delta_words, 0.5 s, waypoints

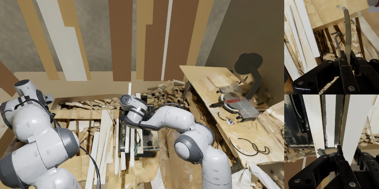R -82 930 736, -2 89 46, -100 0 -3, 24. L -599 838 558, 0 100 -1, -99 0 15, 10. Camera 1136, 2 71 70, 100 -3 0

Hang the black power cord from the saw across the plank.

R left 40 down 108 away 5 tipaway 0 close 24 L left 111 down 63 near 45 ccw 15 close 10
